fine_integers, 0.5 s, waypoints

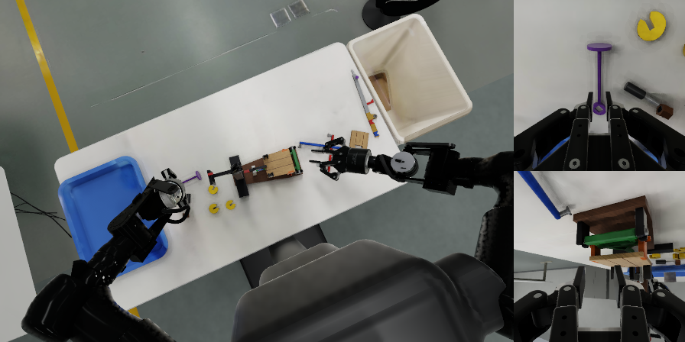R 311 -177 100, 45 69 -57, -85 53 -2, 32. L 375 277 62, 24 5 -97, -96 -10 -24, 19. Camera 235 51 926, 11 -4 -99, -33 -94 0
31094,-17678,9979,-10945,19461,5401,3156,37485,27736,6207,-21889,19603,-2166,1929

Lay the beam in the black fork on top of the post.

31557,-26467,8530,-7506,20475,3625,3246,37495,27723,6214,-21889,19593,-2165,1982
